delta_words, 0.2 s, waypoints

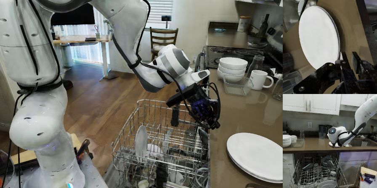R 281 425 538, 53 70 -48, -51 72 47, 15. Camera 493, 1 48 88, 100 -1 0

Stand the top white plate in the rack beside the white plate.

R right 23 down 3 near 8 tipnear 2 ccw 2 tipright 1 open 1
